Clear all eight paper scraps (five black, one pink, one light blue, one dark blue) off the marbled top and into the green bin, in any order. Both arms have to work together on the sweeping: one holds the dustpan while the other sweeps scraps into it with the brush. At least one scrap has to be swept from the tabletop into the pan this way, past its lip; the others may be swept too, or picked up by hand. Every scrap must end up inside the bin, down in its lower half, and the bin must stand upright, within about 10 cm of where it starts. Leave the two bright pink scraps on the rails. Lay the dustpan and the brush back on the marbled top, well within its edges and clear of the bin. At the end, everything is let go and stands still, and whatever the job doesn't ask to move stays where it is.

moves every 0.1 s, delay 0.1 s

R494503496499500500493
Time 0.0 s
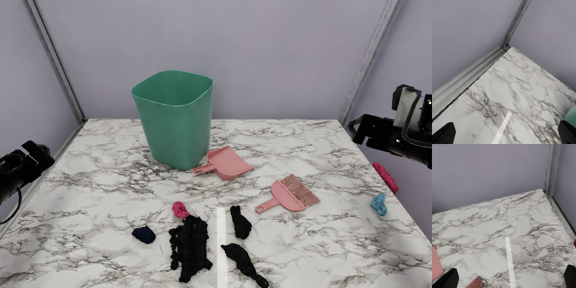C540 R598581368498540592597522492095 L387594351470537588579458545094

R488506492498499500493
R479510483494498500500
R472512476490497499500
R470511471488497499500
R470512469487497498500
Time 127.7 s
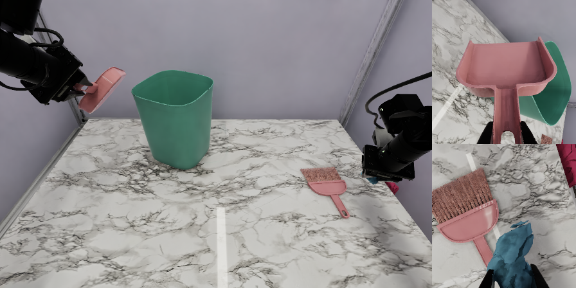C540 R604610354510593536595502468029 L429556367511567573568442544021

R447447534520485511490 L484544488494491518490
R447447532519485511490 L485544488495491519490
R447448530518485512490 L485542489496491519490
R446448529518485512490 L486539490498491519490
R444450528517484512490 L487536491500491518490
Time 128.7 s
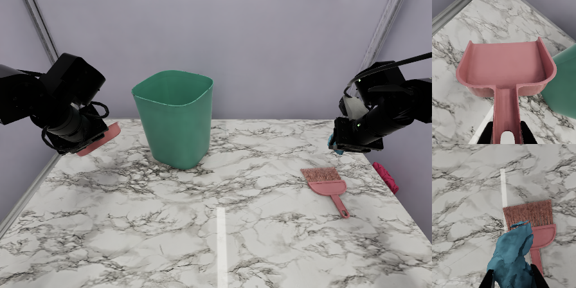C540 R578593365491585551599514495029 L426586358481577561580477555021

R451450522516486511490 L491526494505493514490
R453452521516487511490 L490526495505493514490
R449449521517485511490 L491528493505494515490
R449447520517485511490 L491528494507495516490
R451447521517486511490 L491528494506495516490
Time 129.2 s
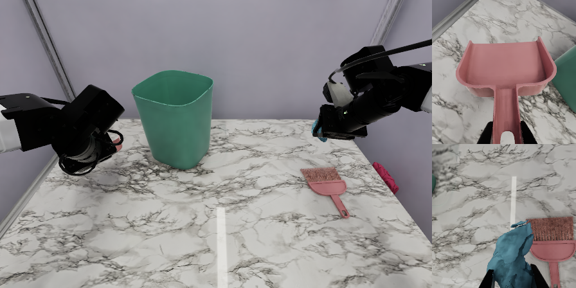C540 R567586369482581555598517506029 L427595355472573562583486555021

R448444521518485511490 L492529493507496516490
R447444520518485511490 L492528494509496516490
R449445519518486511490 L491525493510496515490
R447443519519485511490 L491527493510496515490
R447441519520485512490 L491527493511497514490
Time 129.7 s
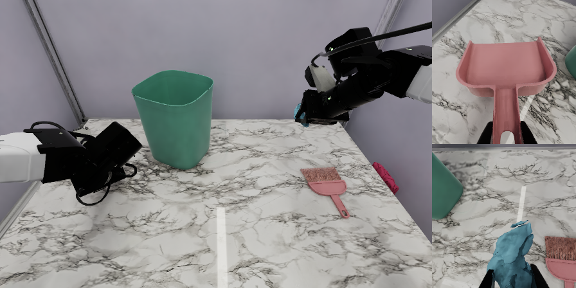C540 R555578373474576559597519518029 L428607351464567564585496552021

R455446517518487511490 L490519495510496512490
R460448515517489511490 L489514496510496510490
R458446515518488511490 L490514497511496509490
R450441518520487512490 L489523495511497510490
R455444516519488512490 L489522494508497510490
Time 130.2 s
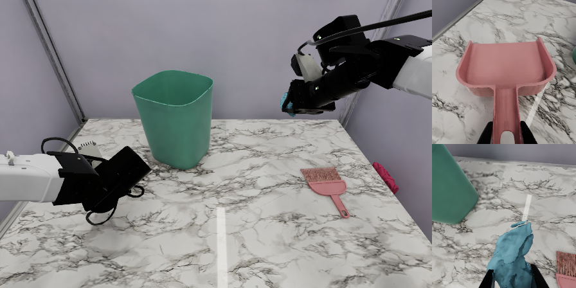C540 R546572377468572562595518527029 L428616350460561569586499551021

R462450513517490511490 L489514496507497509490
R462447513518490512490 L489510498508496507490
R454440517521488512490 L488515497509497506490
R456442515520488512490 L487516495507497507490
R451441515521488512490 L486516495505497507490
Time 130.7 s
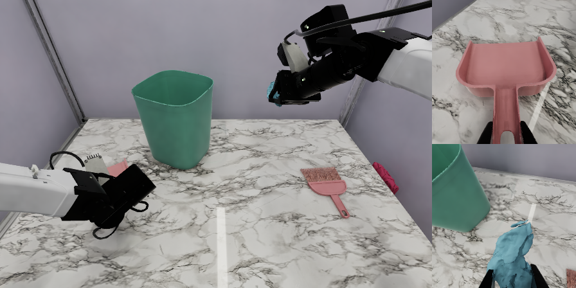C540 R537567381463567565592518534029 L428624348459558571587501550021

R451441515522488512490 L488511498506496506490
R457442513521489512490 L488510497505497505490
R453441515522489513490 L487511495504497506490
R452439516523489513490 L487511493502497505490
R458440514522490513490 L488510492501497505490
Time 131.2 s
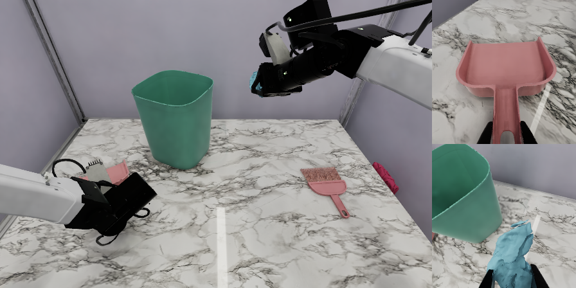C540 R526562385457560567589517543029 L428627349457554573586499551021

R454440514524490513490 L488510492500498505490
R452440513525490513490 L488509491500498505490
R459439512523491513490 L488509491500498505490
R454439513525490514490 L488508491499498505490
R452439512526490515490 L488508491499498505490
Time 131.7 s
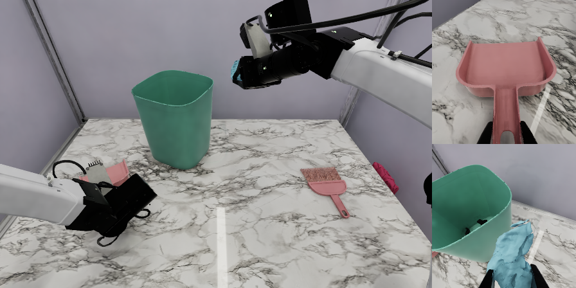C540 R514559391451551570586514550029 L428627350457552573586499551021

R460440510524491514490 L489507492499498505490
R454440509526490515490 L492506494499498503490
R451439508527490516490 L495504496
R459438506526491516490 L498502497
R454440506527490516490 L499501498
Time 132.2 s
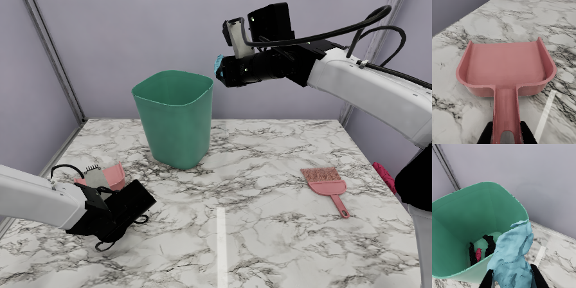C540 R503557396445541573582510556029 L425629348454550573585502553021

R453442505529490517490 L500501498
R447444506532490518490 L500501499
R445450504532490518490
R457448499528491517490
R466447497525491516490
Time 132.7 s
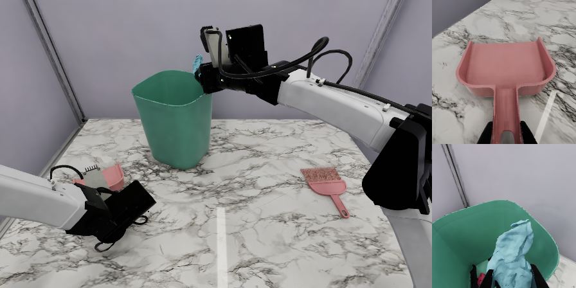C540 R488561402439526575578504562029 L425629348453550573585502553021

R475443496523493516490
R477443495522493516490
R479446494520493515490
R482452493517493513490
R483452491516493512490
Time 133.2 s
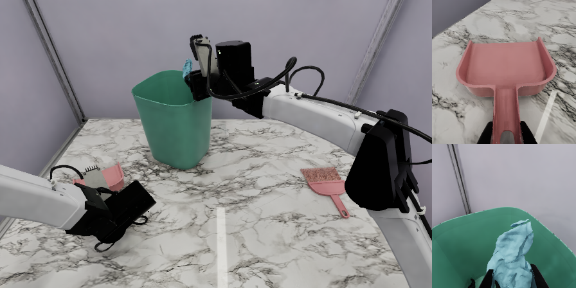C540 R482565405437518575577501564029 L425629347453550573585502553021

R485451490515493512490
R485451489515493512490
R485452489514493512490
R485456489513493511490
R485460489512493510490
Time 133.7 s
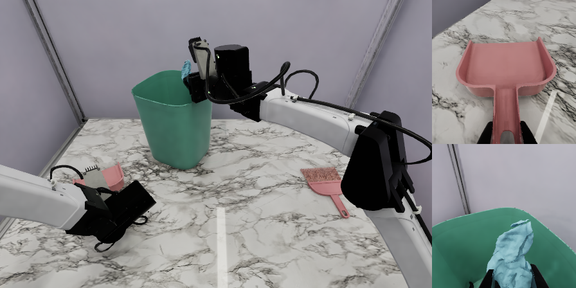C540 R481565405437517576577500564029 L425629347453550573585502553021

R485460489512493510490
R486458489512493510490
R486456488512493510490
R486455488512493511490
R486454488513493511490
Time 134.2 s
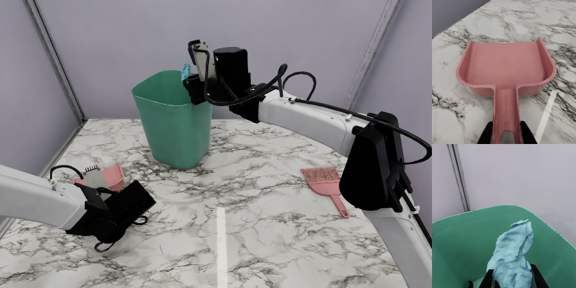C540 R481567406437517575577500564029 L425629347453550572585502553021

R486454488513493511490
R488456489512494510490
R491461491510495509490
R495467494508497508490
R500476498506499506490
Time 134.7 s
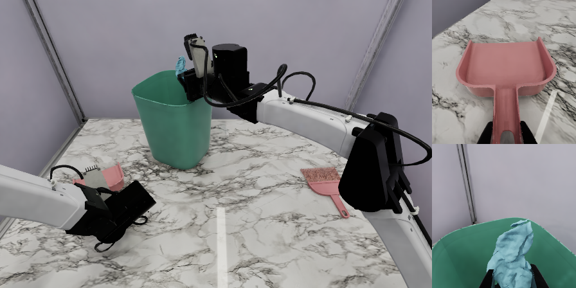C540 R477561403433509573574500568029 L425629347453550572585503553021

R502485500504500503490
R502491500
R502495501
R503497501
R502498501
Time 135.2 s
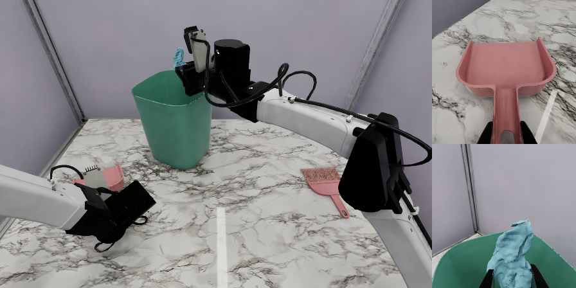C540 R476556403431503573573500569029 L425629347453550572585503553021

R502501501
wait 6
R501501500499500500540 L500500500500500500534
R501501500499500500540 L500500500500500500534
R501501500499500500536 L500500500500500500531
L497494502503499503500
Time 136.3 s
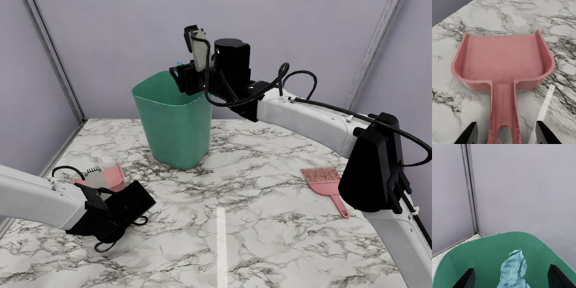C540 R476556403431502573573500569066 L426631347456555571585502552053

L496492502504499504500
L496492503504499504500
L495493503504499504500
R503489496 L496482502504499503500
R506478492501500501500 L497472501503499502500
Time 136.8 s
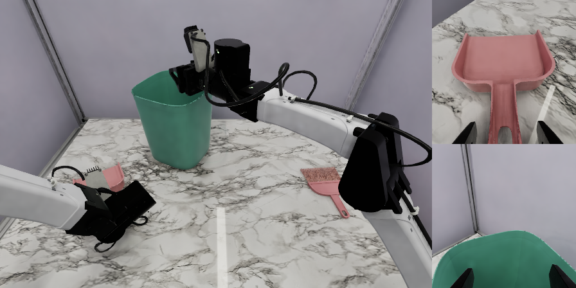C540 R476556403431503573573500569067 L426630347455554571585502552054

R513471486499500500500 L499460501
R520461480498500499500 L499451501
R524457476498500498500 L497453499
R528465471495500495500 L495461496498500504500
R529481469491499492500 L494469494496500505500
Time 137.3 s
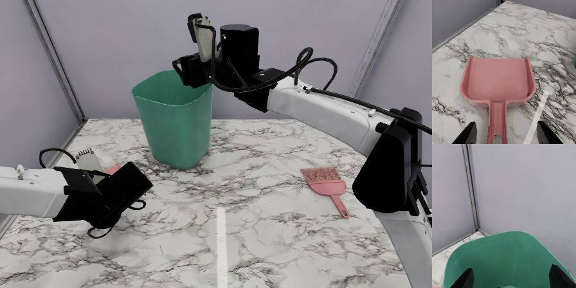C540 R481547398432506573573500569067 L427614349456551574585496553054

R526501472487499488500 L492472489496501506500
R522511476486499487500 L491473485497501505500
R516517481486499488500 L491474484498500504500
R514517483487499489500 L493480486499500503500
R513511484490500491500 L495488490
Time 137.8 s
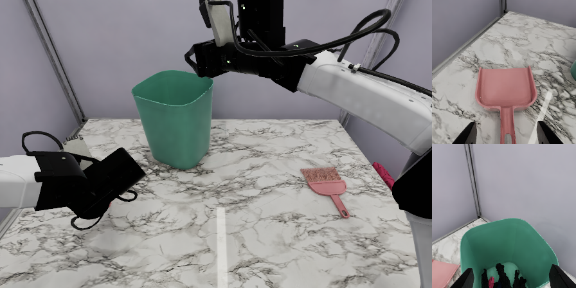C540 R490544389433522571573500569067 L425603346455551573585500552054

R513501484493500493500 L495495492498499502500
R513492484495500495500 L497496494
R513487487497500497500 L499495495
R510487490 L500495497
R509489491498500499500 L500496497
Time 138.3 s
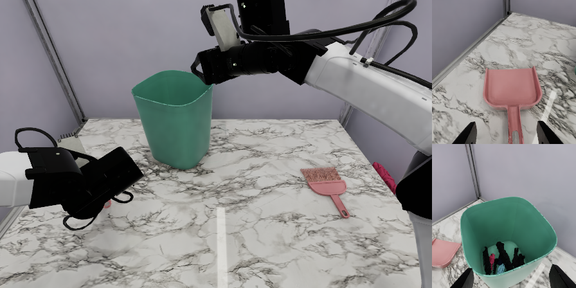C540 R493548385436535568573500569067 L423601343453551572585503553054

R509491491498500499500 L501497498
R509491490498500499500 L501497499
R507491492 L502498499
R506490493 L502497500
R504490495 L502498500
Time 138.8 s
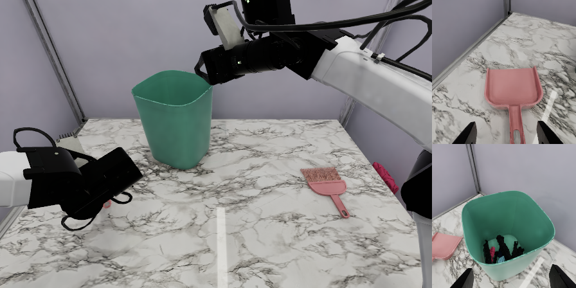C540 R495548383437539567573500569067 L423601343453551572585504553054

R503489496
R503489497
R503489497
R502489497
R501491497
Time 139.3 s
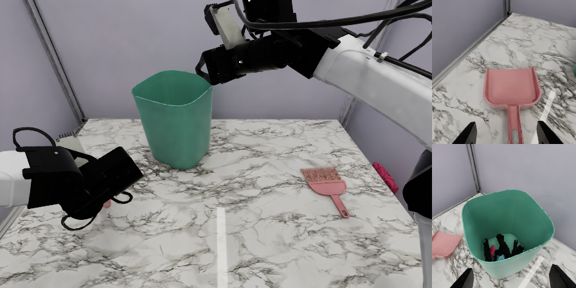C540 R496547382437539567573500569067 L424601343453551572585503553054

R500494499
R500498500
hold
R499503501
R498502501
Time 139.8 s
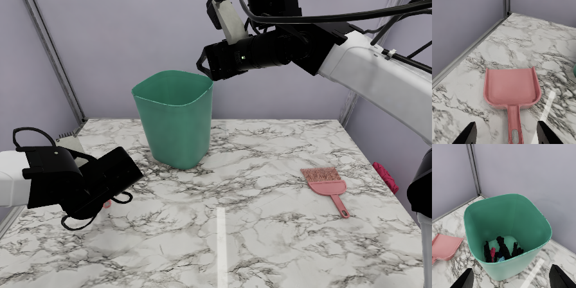C540 R497544382437538567573500569067 L424601343453551572585503553054

R498502501
R499502501
R499504501
R499504501
R498505501
R499504501
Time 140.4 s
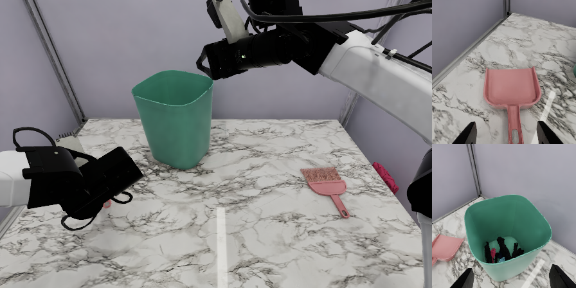C540 R497544382436537567573500569067 L424601343453551572585503553054

R499504501
R499504501
R499504501
R499504501
R499504501
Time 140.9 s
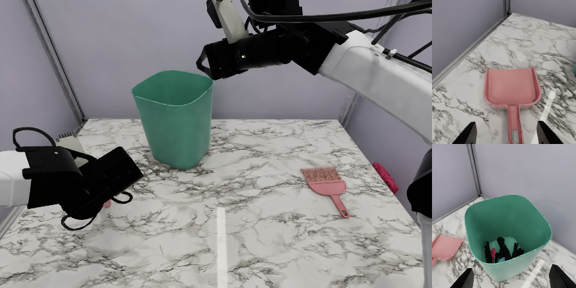C540 R497544382436537567573500569067 L424601343453551572585503553054

R499504501
R499504501
R499504501
R499504501
R499504501
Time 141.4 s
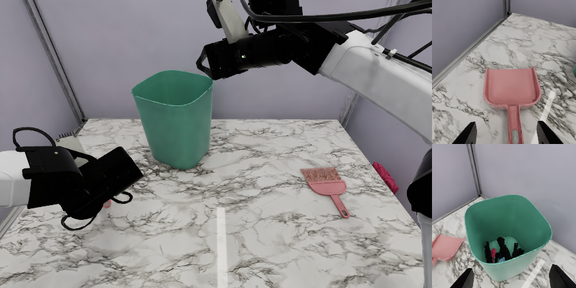C540 R497544382436537567573500569067 L424601343453551572585503553054

done
